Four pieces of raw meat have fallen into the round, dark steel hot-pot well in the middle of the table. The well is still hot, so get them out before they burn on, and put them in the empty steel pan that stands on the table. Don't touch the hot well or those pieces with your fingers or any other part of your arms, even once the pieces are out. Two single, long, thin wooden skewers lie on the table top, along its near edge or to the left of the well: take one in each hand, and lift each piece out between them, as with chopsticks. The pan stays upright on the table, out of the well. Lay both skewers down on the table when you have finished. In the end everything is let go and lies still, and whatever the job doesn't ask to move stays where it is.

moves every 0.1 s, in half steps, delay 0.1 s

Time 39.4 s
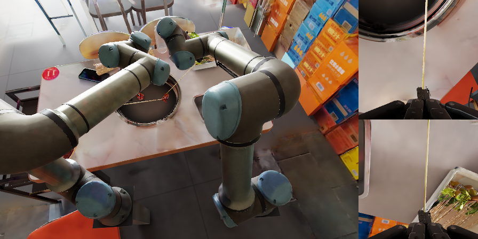C561 R520688441546583533442500581002 L425687373455584468559501419002

R608442482 L611444479
R610448481 L611452479
R610456481 L611460479
R610470481 L611472477
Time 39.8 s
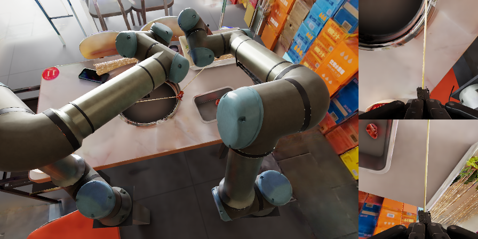C561 R540678437546583533442500581002 L445677370456584468559501419002

R610476481 L613478478
R606494482 L607498478
R601506482 L602510480
R590526485 L589530481
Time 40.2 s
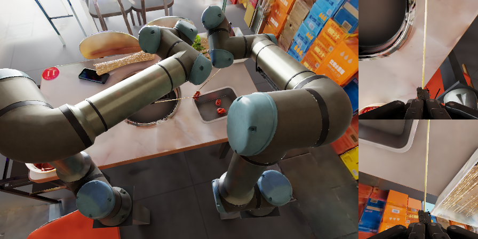C561 R559675434546583533442500581002 L465674366456584468559501419002

R584536485 L584538484
R566550489 L567552487
R553556491 L554560487
R537556494 L536560490
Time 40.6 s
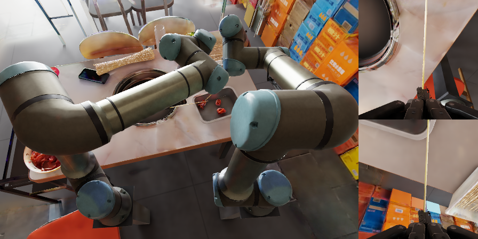C561 R574682431546583533442500581002 L479681364456584469559501419002

R528554496 L528558492
R517544499 L516544494
R511534499 L510536495
R504520499 L504522495
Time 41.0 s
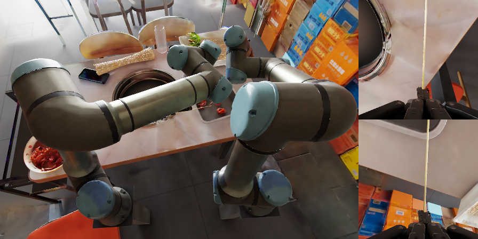C561 R578691430546583533442500581002 L484690363456584469559501419002

R502512501 L501516496
R501506502 L501508496
L501506496
L501504496
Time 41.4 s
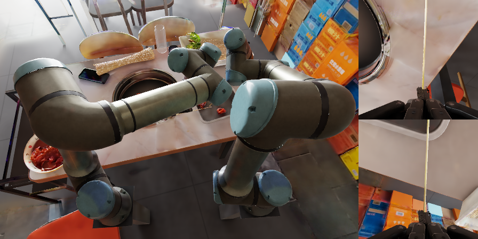C561 R579693430546583533442500581002 L484693363456584469559501419002

L499502496
hold
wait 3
R498500508 L502500492
R497500516 L503500484
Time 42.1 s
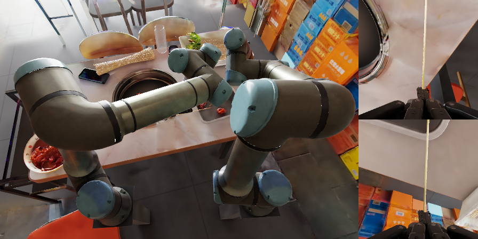C561 R579693430546583533442500581002 L484693362456584468559500419002

R504494520 L498496480502502501498
R511492518500504500498 L489490482502504501498
R521480498498514501498 L475476505502514501498
R527472481498522501498 L467466526502520501498
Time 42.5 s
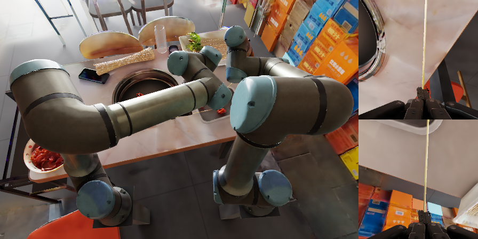C561 R580693433546583532443500582002 L483692359455584469557501418002

R525454459495530503498 L446450555504530499498
R519444451495534503498 L431440569504534499498
R493446448494540505498 L403438588504540499498
R473454450496540505498 L388446596504540499498
